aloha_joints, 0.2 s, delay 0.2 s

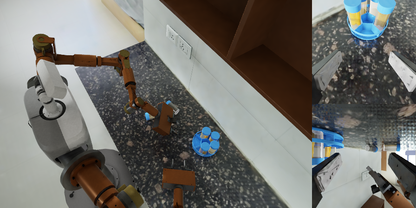R joints 90 -100 -51 -114 70 86 112, 362 -308 82, 56 73 -40, -80 61 -1, 58. L joints 7 97 -7 -89 -31 71 -75, 447 -156 137, 51 -47 -72, -67 -75 1, 58. Camera 73 -543 1185, 29 46 -84, 85 -52 0
[0.122, 1.698, -0.114, -1.555, -0.549, 1.245, -1.313, 0.69, 1.566, -1.740, -0.890, -1.997, 1.230, 1.497, 1.951, 0.69]

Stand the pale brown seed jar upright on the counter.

[0.232, 1.660, -0.158, -1.857, -0.482, 1.668, -1.547, 0.68, 1.566, -1.740, -0.890, -1.997, 1.230, 1.497, 1.951, 0.67]
